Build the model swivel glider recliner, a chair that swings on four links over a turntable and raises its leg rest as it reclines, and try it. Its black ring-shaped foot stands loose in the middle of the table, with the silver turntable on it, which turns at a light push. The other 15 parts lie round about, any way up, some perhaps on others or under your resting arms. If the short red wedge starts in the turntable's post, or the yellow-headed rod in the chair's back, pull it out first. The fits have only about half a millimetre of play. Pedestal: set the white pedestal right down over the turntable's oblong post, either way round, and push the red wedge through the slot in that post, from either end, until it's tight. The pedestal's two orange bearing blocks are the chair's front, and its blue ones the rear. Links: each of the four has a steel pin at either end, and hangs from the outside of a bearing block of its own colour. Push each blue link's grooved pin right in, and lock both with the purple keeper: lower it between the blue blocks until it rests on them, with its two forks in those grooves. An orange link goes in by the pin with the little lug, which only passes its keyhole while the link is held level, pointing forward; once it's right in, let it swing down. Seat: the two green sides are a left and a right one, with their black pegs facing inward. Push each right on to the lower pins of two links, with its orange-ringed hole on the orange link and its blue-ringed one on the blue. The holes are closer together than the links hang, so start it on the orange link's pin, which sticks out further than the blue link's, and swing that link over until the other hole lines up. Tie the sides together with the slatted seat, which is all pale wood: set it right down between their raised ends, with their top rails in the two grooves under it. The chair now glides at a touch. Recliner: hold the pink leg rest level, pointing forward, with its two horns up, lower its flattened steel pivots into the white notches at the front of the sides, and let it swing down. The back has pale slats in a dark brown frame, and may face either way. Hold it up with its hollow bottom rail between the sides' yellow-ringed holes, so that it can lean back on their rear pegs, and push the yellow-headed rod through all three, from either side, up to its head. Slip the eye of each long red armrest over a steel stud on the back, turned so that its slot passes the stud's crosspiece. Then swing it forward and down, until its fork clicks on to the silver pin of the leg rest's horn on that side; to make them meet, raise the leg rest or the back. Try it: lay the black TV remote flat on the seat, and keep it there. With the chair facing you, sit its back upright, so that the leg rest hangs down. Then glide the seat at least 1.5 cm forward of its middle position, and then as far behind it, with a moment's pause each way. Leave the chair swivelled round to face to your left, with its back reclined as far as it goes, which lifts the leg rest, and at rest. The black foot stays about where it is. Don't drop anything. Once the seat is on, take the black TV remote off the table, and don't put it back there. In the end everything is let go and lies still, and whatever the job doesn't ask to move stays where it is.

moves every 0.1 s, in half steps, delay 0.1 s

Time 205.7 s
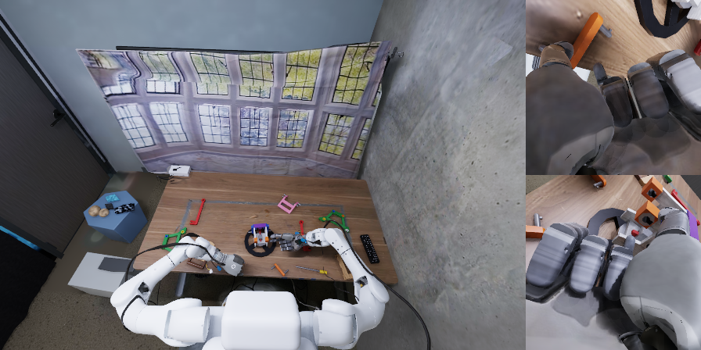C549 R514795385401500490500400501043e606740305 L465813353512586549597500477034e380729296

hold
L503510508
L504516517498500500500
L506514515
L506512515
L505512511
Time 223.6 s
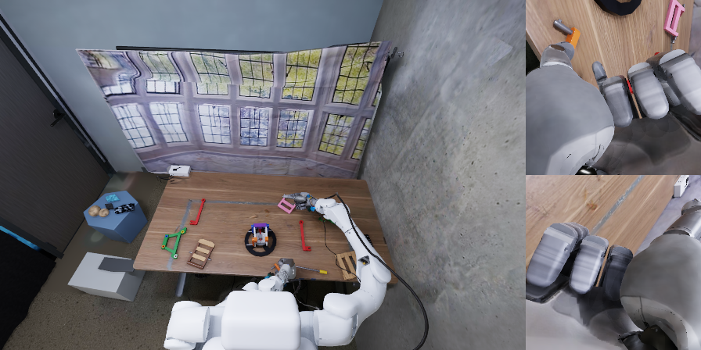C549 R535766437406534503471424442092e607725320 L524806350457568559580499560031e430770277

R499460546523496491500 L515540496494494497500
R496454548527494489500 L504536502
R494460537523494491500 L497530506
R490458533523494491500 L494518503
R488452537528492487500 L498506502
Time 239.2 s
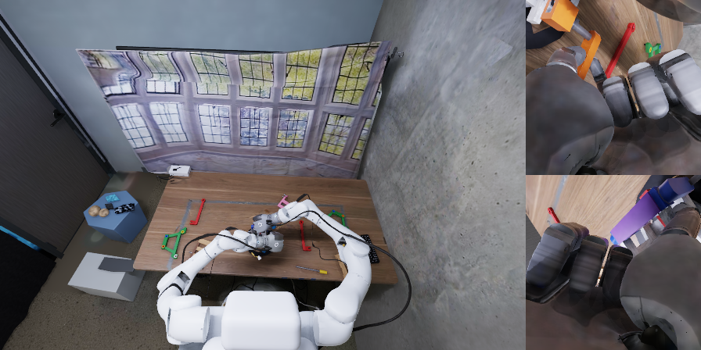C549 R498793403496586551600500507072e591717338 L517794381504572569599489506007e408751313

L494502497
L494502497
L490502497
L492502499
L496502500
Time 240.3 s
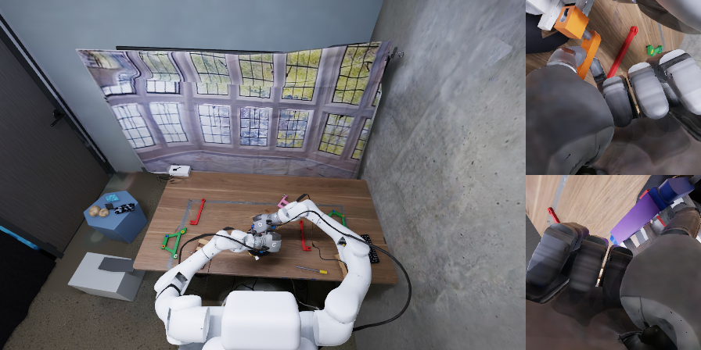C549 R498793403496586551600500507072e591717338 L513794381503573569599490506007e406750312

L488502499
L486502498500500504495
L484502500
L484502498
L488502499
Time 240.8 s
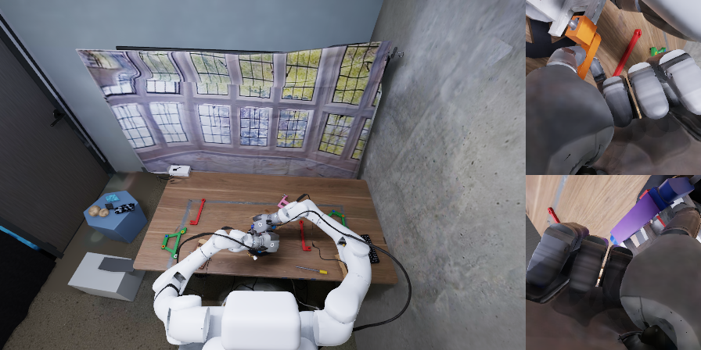C549 R498793403496586551600500507072e591717338 L510794381501573568600493506007e404749312

L494502499
L496502502
L496502502
L496502500
hold
L496502500
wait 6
L498504502512498503495
L498508502524498505495
L498510500530498504495
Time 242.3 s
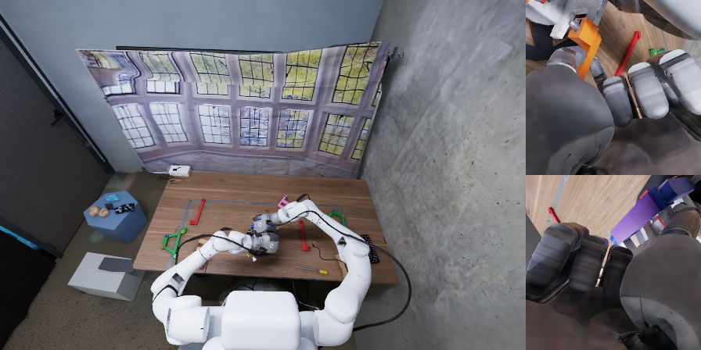C549 R498793403496586551600500507072e590717338 L509794381500569572600494506007e403749310

L498508498532498504495
L496508500532498504495
L496508500530500504495
L496510500530500504495
L498510500532498502495
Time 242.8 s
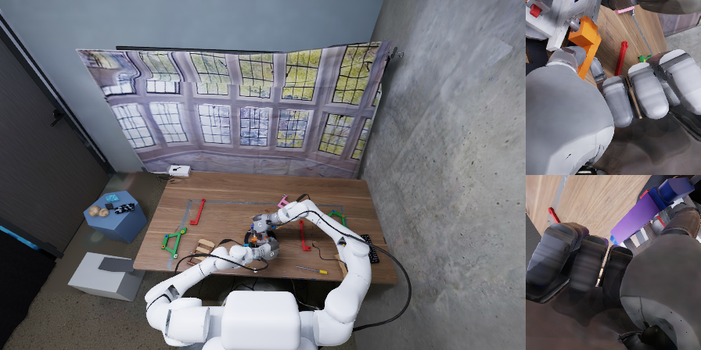C549 R498793403496586551600500507072e590717338 L509796381498545589600495505007e399751300

L498506500518498502529
L498504498506500501529
L498500500500500500519
hold
L504500498
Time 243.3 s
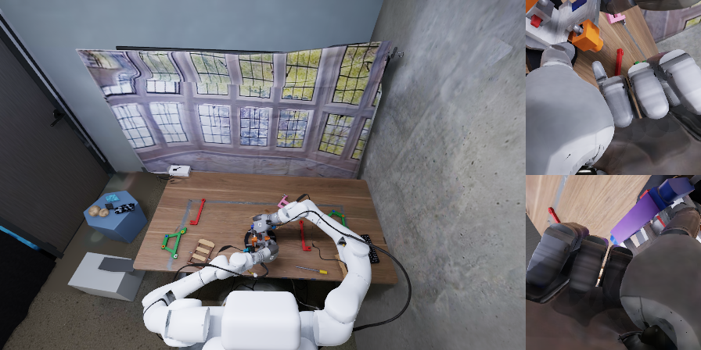C549 R498793403496586551600500507072e590717338 L508797381496537593600496505030e397751297

L504500498
L504500498
L504500498
hold
hold
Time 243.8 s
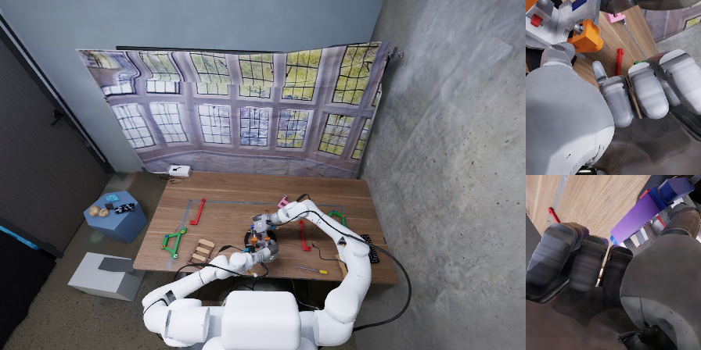C549 R498793403496586551600500507072e590717338 L509797381497537593600496505030e398751297

hold
hold
hold
hold
hold
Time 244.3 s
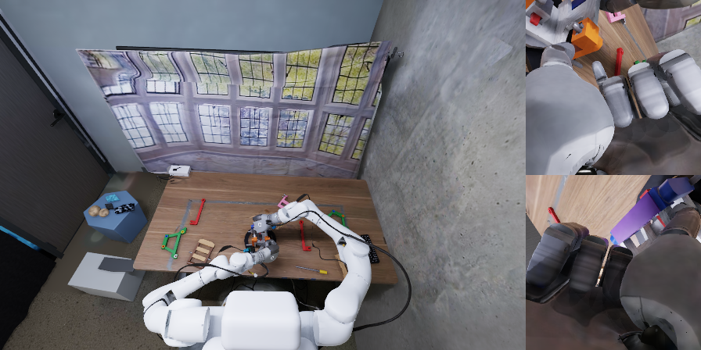C549 R498793403496586551600500507072e590717338 L509797381497537593600496505030e398752297

hold
hold
hold
hold
hold
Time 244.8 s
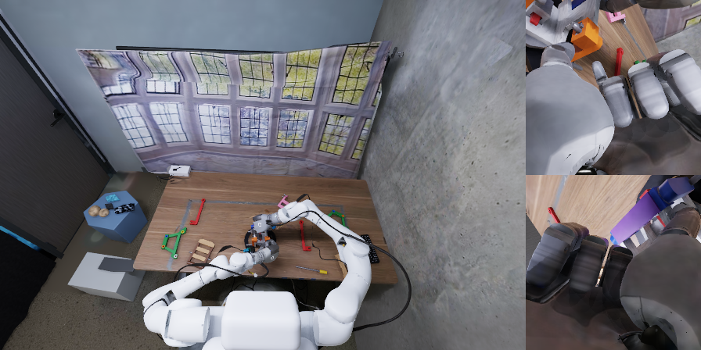C549 R498793403496586551600500507072e590717338 L509797381497537593600496505030e398752297

hold
hold
hold
hold
hold
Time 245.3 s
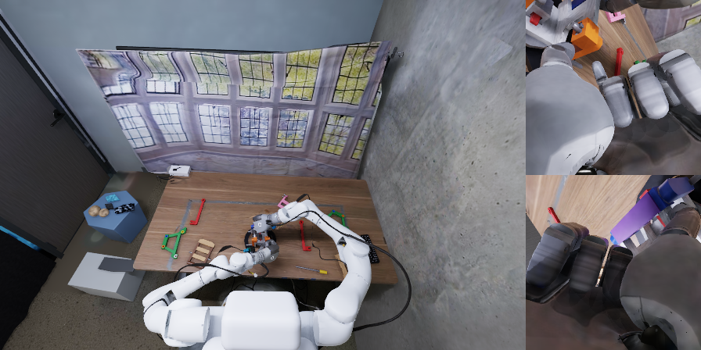C549 R498793403496586551600500507072e590717338 L509797381497537593600496505030e398752297

hold
hold
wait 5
R500500500500500500526
R500500500500500500526
R500500500500500500523
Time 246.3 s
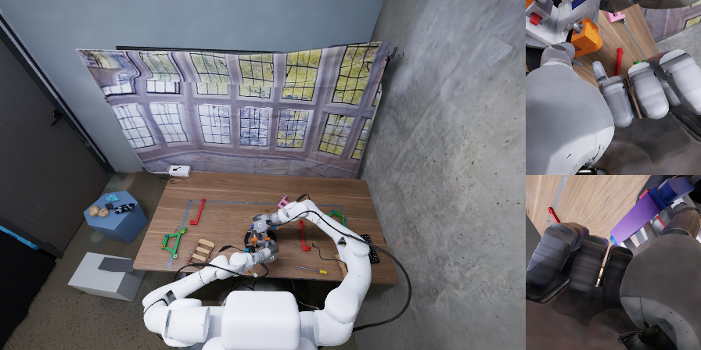C549 R498794402497586551600499507089e590717338 L509797381497537593600496505030e398752297

R498496502500500502505
R498494504
R498496504
R498496504
R498496502500500500460 L501478478
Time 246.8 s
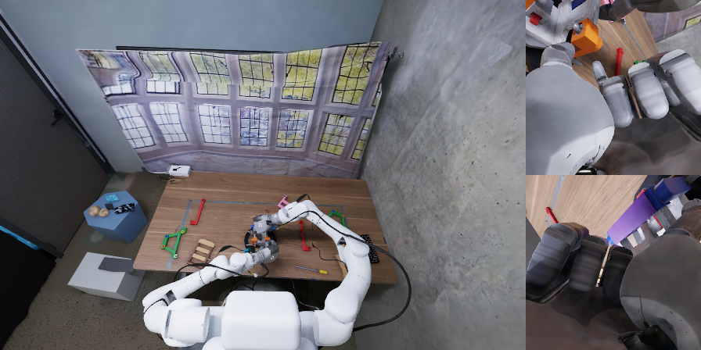C549 R498794402496586550600500507092e590718338 L509797381497537593600496505030e397751296

R498496502500500500460 L499458456
R500498502500500500460 L500464464
R500498502500500500460 L474468479498494498507
R498498502502500500460 L449462488497484496507
R498498500 L451460488497484496500
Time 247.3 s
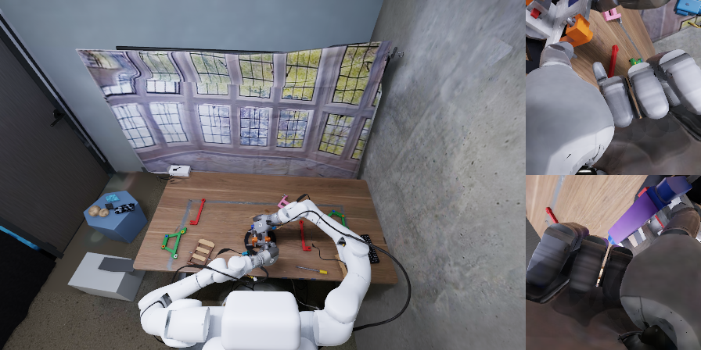C549 R498794402497586550600500507071e590718339 L505788374493539592599493510036e394749293

L444476499495482495500
L432484510493478493500
L424488515493476493500
L422492513491476493500
L422494513491476493500
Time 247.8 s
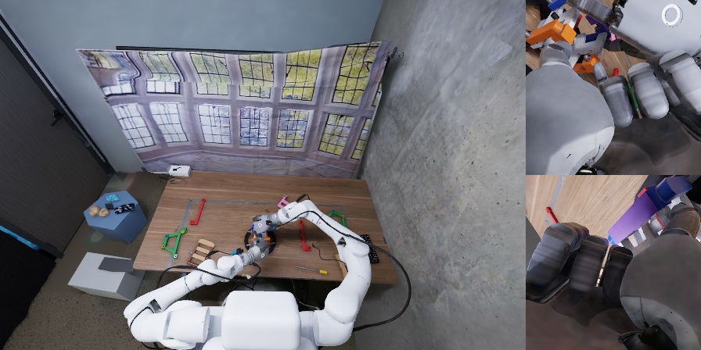C549 R498794402497586551600500508071e590718338 L490783376480546586595487529036e386742286

L424494515493478493500
L424498513493478493500
L422502513491476493500
L424504513491476495500
R501482490500500500527 L424506515491476495500
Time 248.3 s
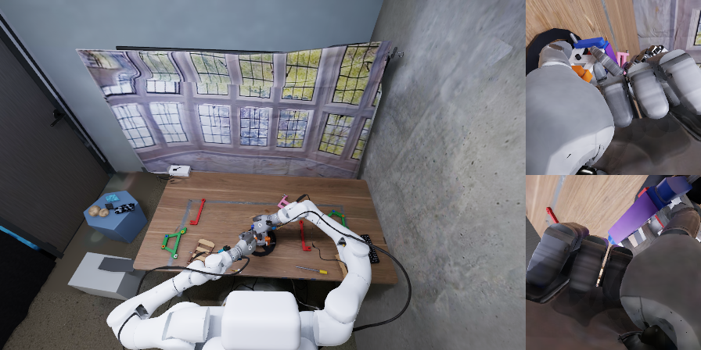C549 R498794402497586551600500507071e591717338 L473781380467555577586483548036e380733280

R502464480500500500527 L422508515491476493500
R499452476500498502524 L424510513493476495500
R510460471504498498460 L424510511493476495500
R519468462508500497460 L424510511491476493500e498496466
R517470458510500499463 L424510513491476493500e502506466
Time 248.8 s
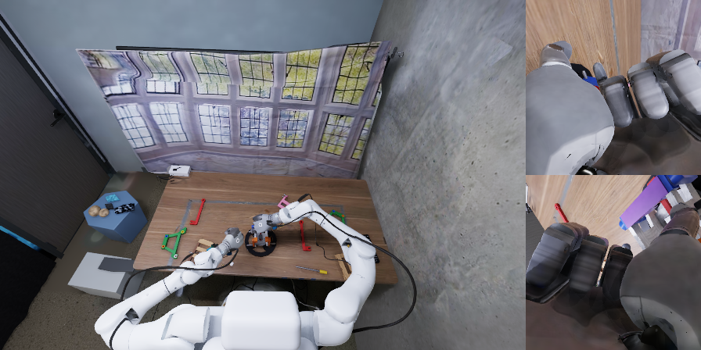C549 R499784398496585553600500506059e596715335 L457782384458561567574481565036e377727275

R520492454516498500483 L426512513491476491500
R526512453522496499492 L426510515491476491500
R530524447520496498500 L428508516491476493500
R520536468514496500500 L428508516491474493500
R513546493510496499500 L425508517491474491500
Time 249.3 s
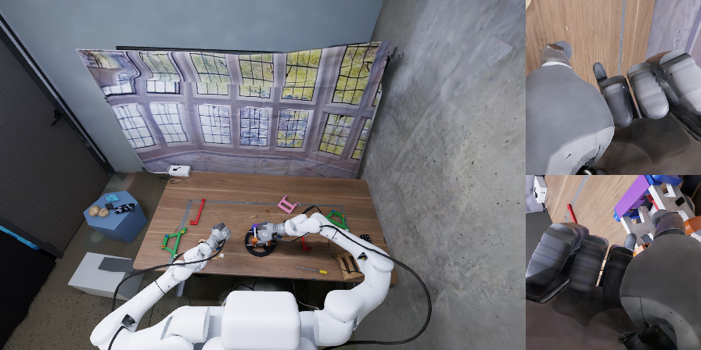C549 R504782390495574567600500507031e608716324 L439785387450570552558482580036e377728269

R509552505508498499500 L427508518493476491500
R508540497 L425508517493476491500
R505524491 L425508517491476491500
R503512492 L425508517493476491500
R503510494 L427506520493476493500
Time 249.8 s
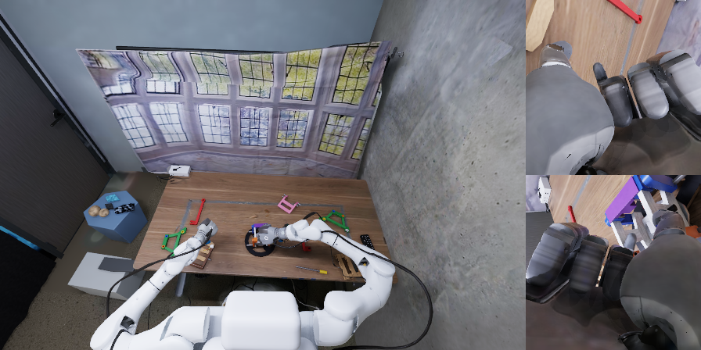C549 R505788392494570571600500508031e609719321 L420788392447578533537485592036e378729268

R503510494 L425508519493474491500
R505510495 L427504522493476491500
R503508494 L427506522493476491500
R502506496 L427508522493476493500
R502504496 L427510522493476493500
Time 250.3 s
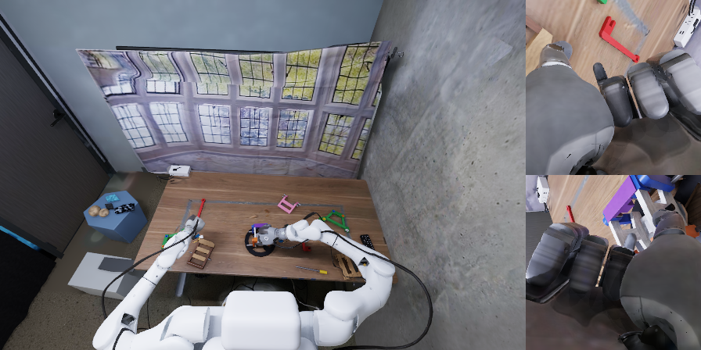C549 R505789391495570571600499508031e609719321 L402791395448584516515491598036e378731270

R502504498 L431516520493476491500
L429518520493476491500
L429520520493476491500
L456508515497486496500
L458510515497486496500
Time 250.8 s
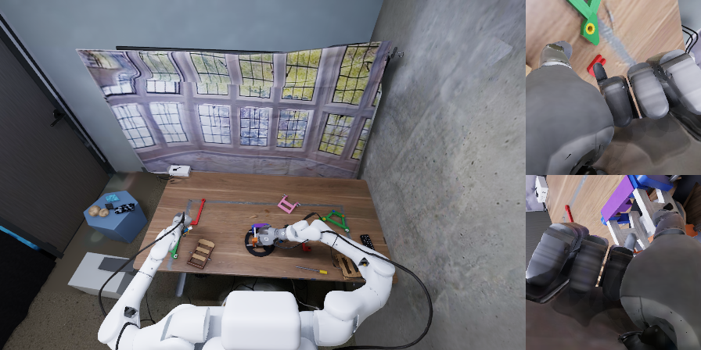C549 R506789391495570571600499508031e609719321 L387796399452588502497496600036e379732274

L448520516495482493500
L431528518493476491500
L456514515495484495500
L466520512497490496500
L470528513498492496500
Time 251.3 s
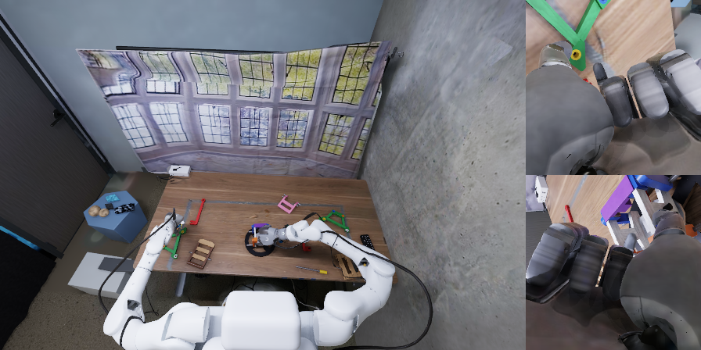C549 R506789391495570571600499508031e609719321 L376801401457590491483502599036e380734280

L465534506497490496500
L475526507496492498500
L479520508498494498500
L487512507
L492512503
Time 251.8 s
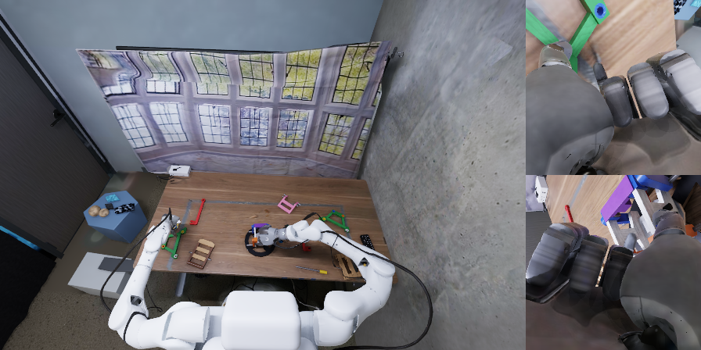C549 R506789391495570571600499508031e609719321 L369808403461591486477505597036e381736284

L496512502
L498514500
L498514500
L498514500
L498514500
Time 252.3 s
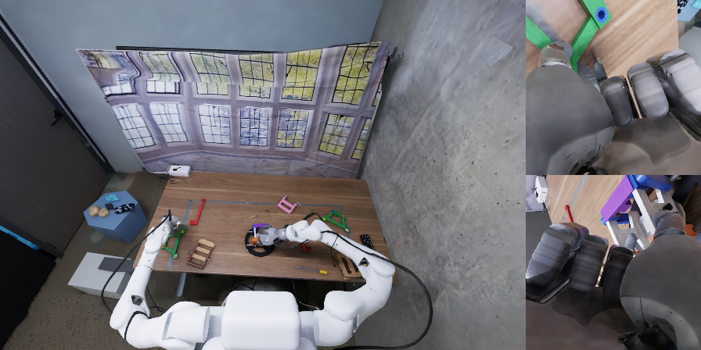C549 R506789391495570571600499508031e609719321 L368811403461591486476505597036e382737284

L498508500
hold
hold
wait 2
L494510499502498502500
L490520499
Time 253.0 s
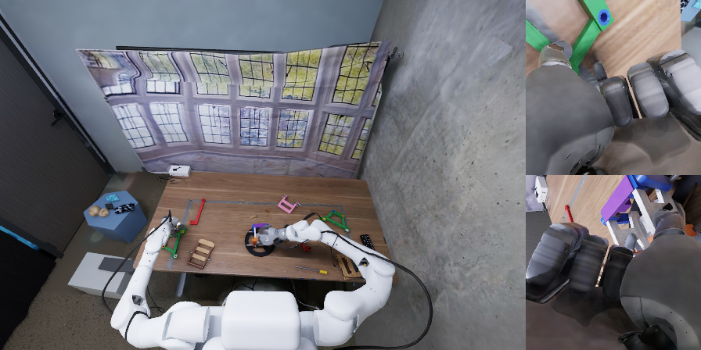C549 R506789391495570571600499508031e609719321 L367813403460591487476504597036e382738284

L491524495502500502500
L493522495502500502500
L495514495
L495516493
L495516495
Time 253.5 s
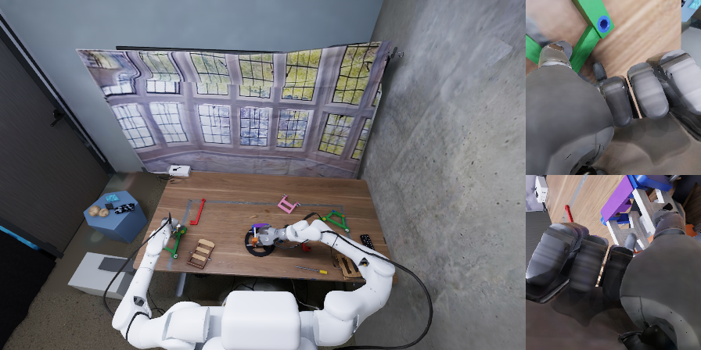C549 R506789391495570571600499508031e609719321 L366817403459591488476502597036e383739284

L495518495
L496516498
L498506500
hold
L500500500502500500462
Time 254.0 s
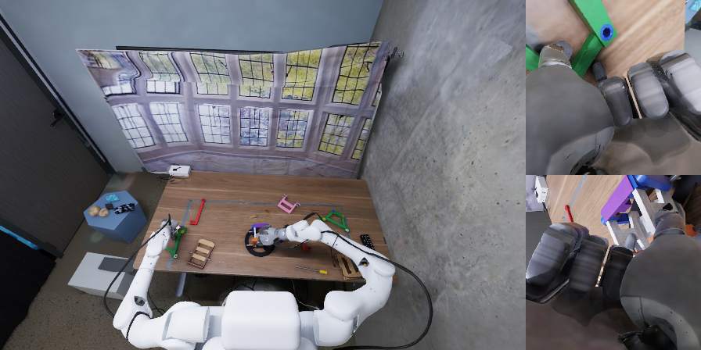C549 R506789391495570571600499508031e609719321 L365820402459591488476502597036e384739284

L500500500502500500462
L500502498500500500489
L500502498500500500489
L500500498500500500489
hold
hold
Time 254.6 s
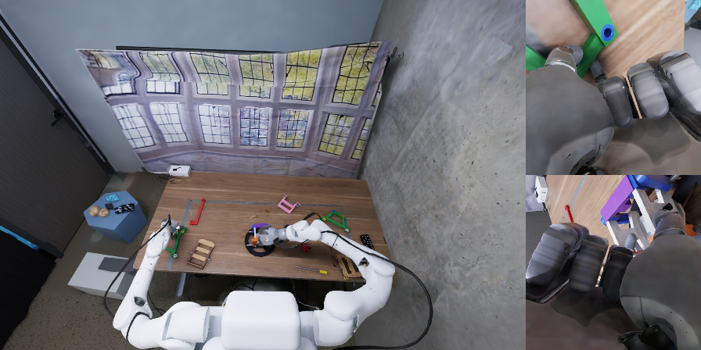C549 R506789391495570571600499508031e609719321 L365820402459591488476502597013e383739283

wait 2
L500486500
L500472500
L498444504
L495422505
L495444505
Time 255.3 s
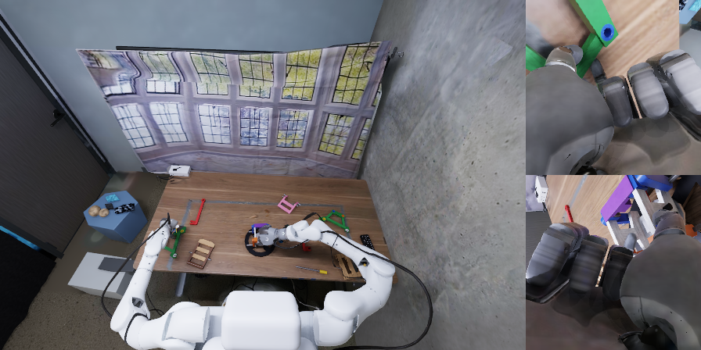C549 R506789391495570571600499508031e609719321 L365814401460591487475503597013e382738282

L498476504
hold
L500496502
L500494504
L500494504
L500496504
L500496504
hold
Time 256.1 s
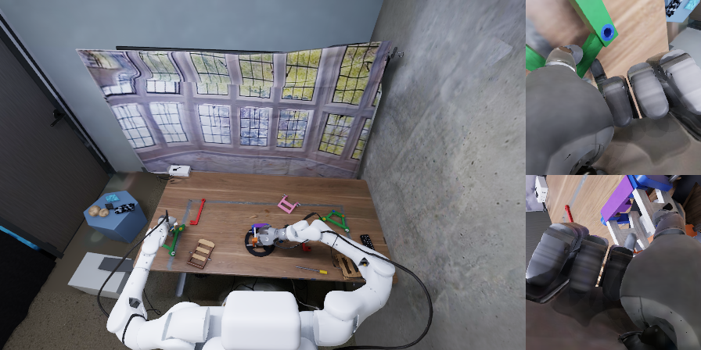C549 R506789391495570571600499508031e609719321 L365809402459591488476502597013e381736282

hold
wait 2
L522492517499502488490
L546484534499504478490
L549476542501504476490
L553476545501504474490
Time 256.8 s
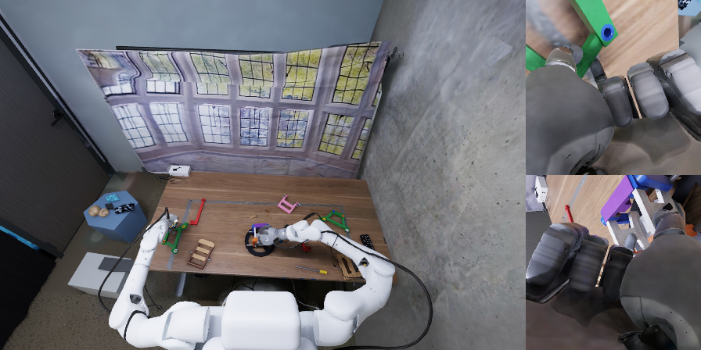C549 R506789391495570571600499508031e609719321 L370807405468594488478505597013e382736286

L557478543499504472490
L556480539501502474490
L560482533501502474490
L567488526499502472490
L564490522501502474490
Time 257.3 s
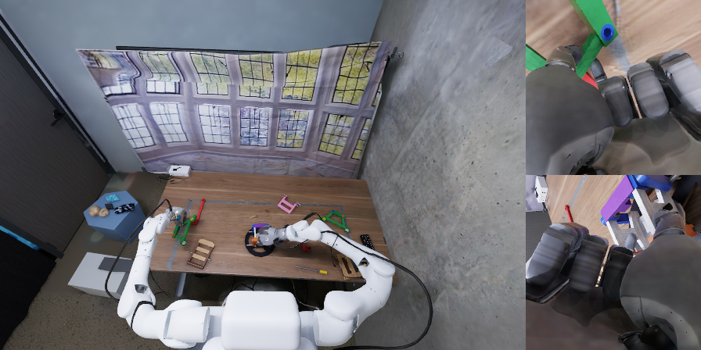C549 R506789391495570571600499508031e609719321 L386802414492599488483511598013e385738295

L567492516501502474490
L573498509499502472490
L572500507499502474490
L570498504501500472490
L574496503500500470490
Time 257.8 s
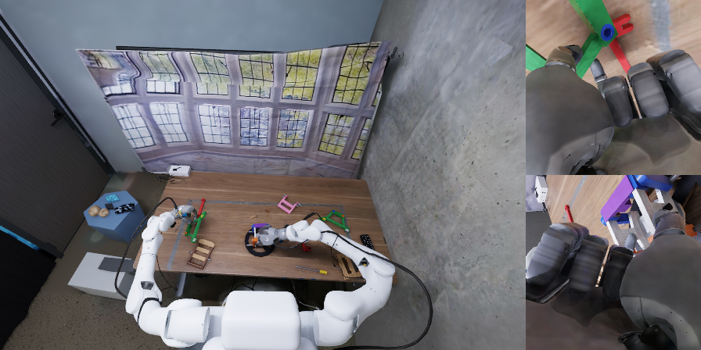C549 R506789391495570571600499508031e609719321 L401801416512599488487513598013e388741298

L568498500499500474490e512514499
L569498498499500474490e510514497
L571494496499498472490
L567496496499498474490
L567494494499498472490
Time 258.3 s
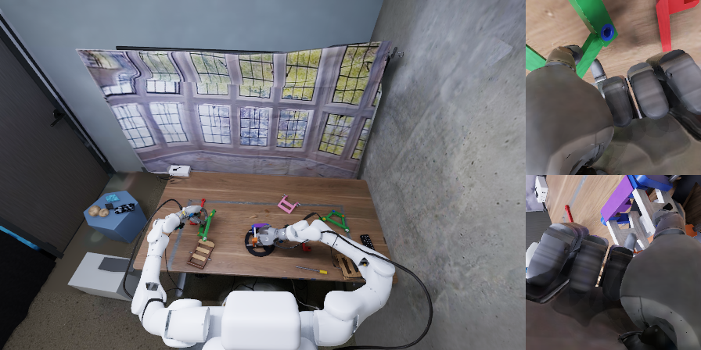C549 R506789391495570571600499508031e609719321 L417799416535593488490516598013e392745298

L571490494500496470490
L561494495499496474490
L563494493499496474490
L569488494498494468490
L555490492499496474490
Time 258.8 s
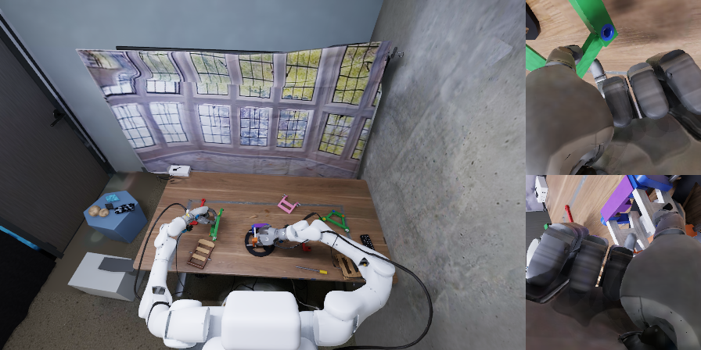C549 R506789391495570571600499508031e609719321 L433796415556582489491519598013e397751295

L556498487499496474490
L564500484498492470490
L554504482497494475490
L553514474497494477490
L556518470497492473490
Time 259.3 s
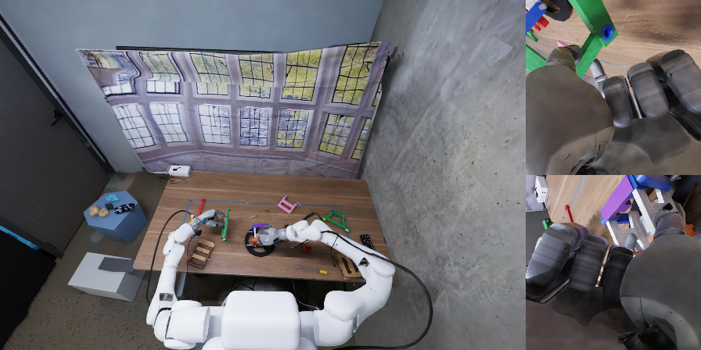C549 R506789391495570571600499508031e609719321 L446795412573568491491522597013e403757290

L558522467495494473490
L557528464495494475490
L556524466497492477490
L552526466496494481490e524516465
L546522471498496484490e517512472
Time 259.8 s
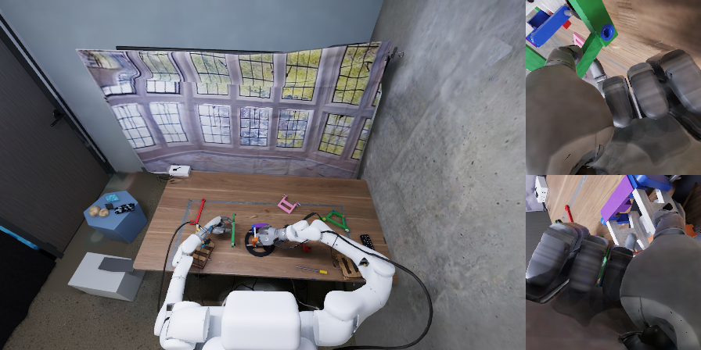C549 R506789391495570571600499508031e609719321 L459800405586551496489527596013e411763282

L528514481499498490490
L525510489497498494490
L525506493
L527504493
L523504495500500496490
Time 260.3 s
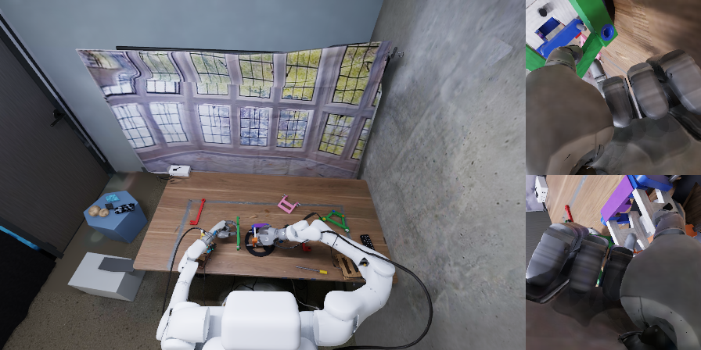C549 R506789391495570571600499508031e609719321 L465802403588547496489528595013e413764279

L519504496
L519504496
L519504496
L519504496
L512502497
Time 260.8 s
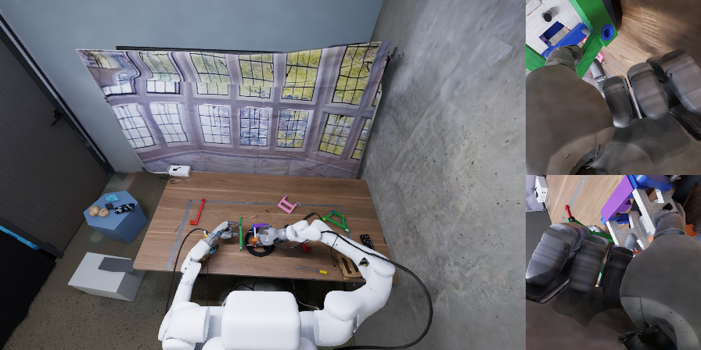C549 R506789391495570571600499508031e609719321 L469802402589546497489528596013e415765279

L508502499
L504500498
L504500498
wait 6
R501508508 L506500499
R502514514 L512500499
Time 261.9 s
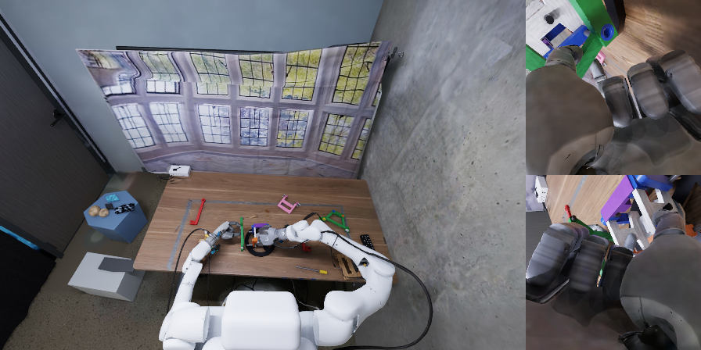C549 R506789391495570571600499508031e609720321 L470802402589545497489528595013e415765278

R504518515500502502500 L516498500500502502490
R501514510 L512498499
R501512506 L508498501
R497510508
R495510509
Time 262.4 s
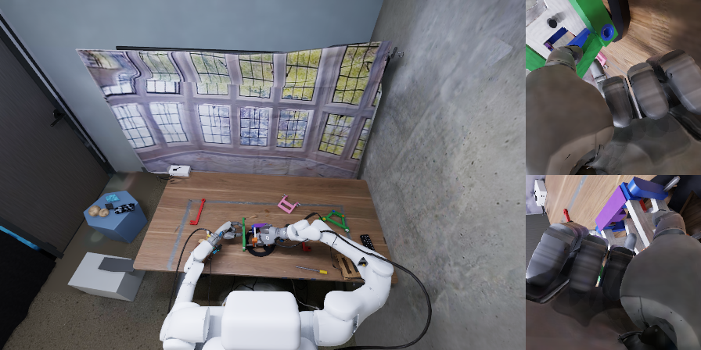C549 R507793394495570571600500507031e609721321 L473803402589546496490528595013e416766278

R497512510
R497508506
R498502502
R496500500
R496500500500500502469
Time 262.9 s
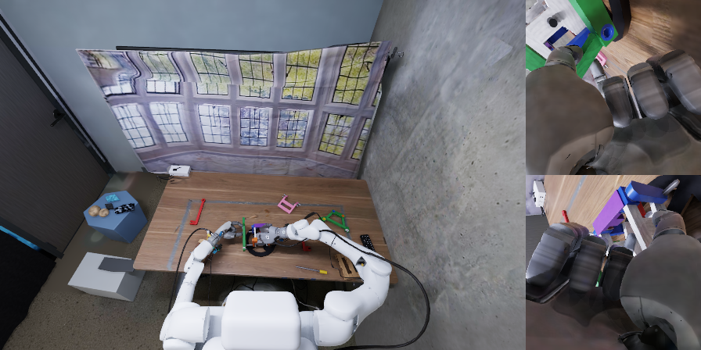C549 R507794395495570571600500507031e608721321 L473802402589546496490528596013e416766279

R496500500500500502469
R498500502500500500495
hold
hold
hold
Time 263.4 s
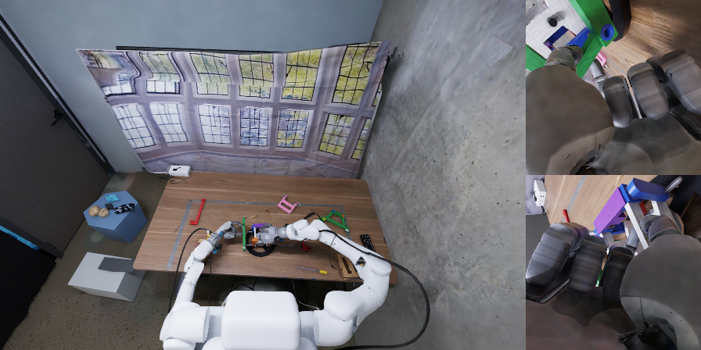C549 R506794395494571571600500508005e608722322 L473802402589546496490528596013e416766279

R502500500
R502502500
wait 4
L502500500498502500490
L504500500
L506500501
L506500501
L506500501
L506500501
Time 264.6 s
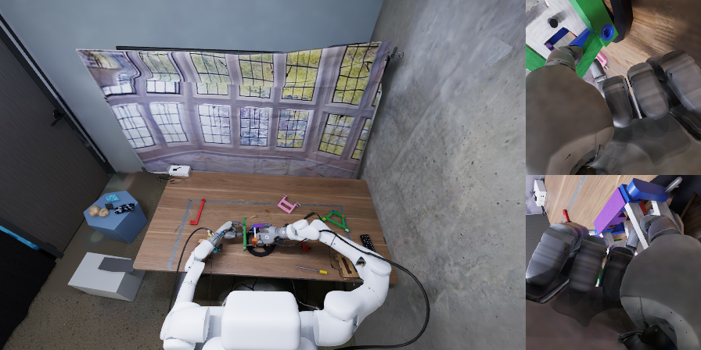C549 R506794395494570571600500508005e608722322 L474803402589546495491529595013e416766279

L510500501
L514498500
L514498500
L510500497
L504500498
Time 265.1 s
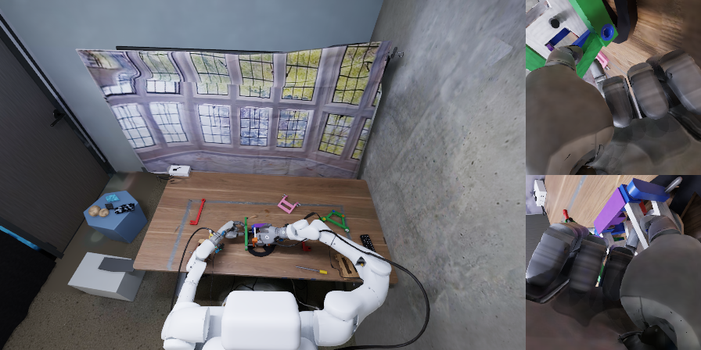C549 R506794395494570571600500508005e608722322 L476802403589546495491529595013e417766279

hold
hold
L501500506500500498490
L500498514503500494490
L498496520
L497496522
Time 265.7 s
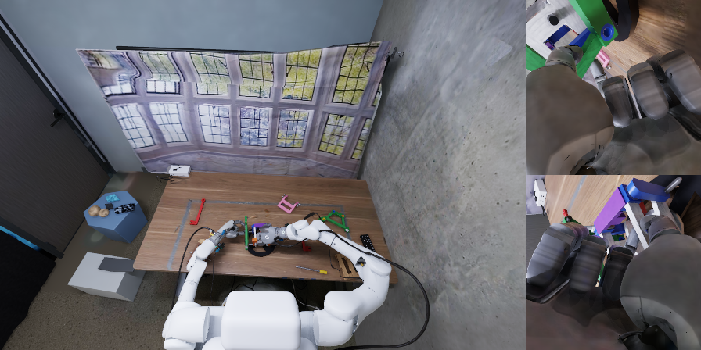C549 R506794395494570571600500508005e608722322 L476802404589545495491528596013e418766281

L500496516
L501498510
L503500504
L504500502
L506500501
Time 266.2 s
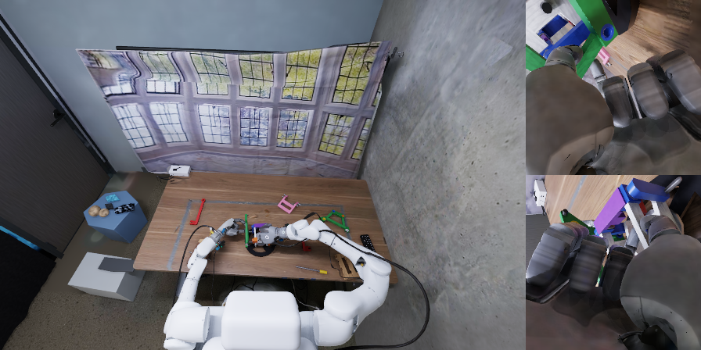C549 R506794395494570571600500508005e608722322 L477802407590544495492528596013e418766284

L504500502
L510500503
L514500502
L516500502
L510500501
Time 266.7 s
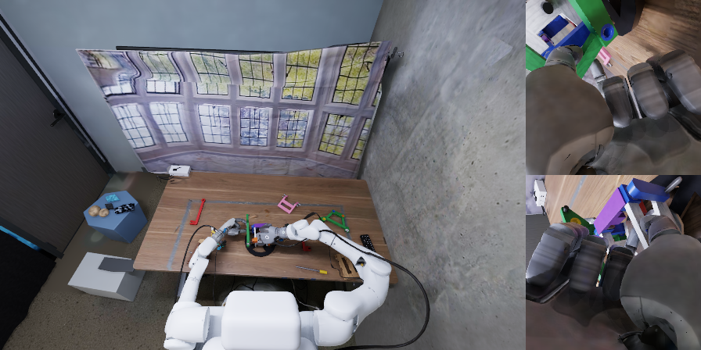C549 R506794395494570571600500508005e608722322 L479802407590544495491528596013e419766284

hold
hold
hold
L504500497502498500490
L509498493
L509500489502498500490
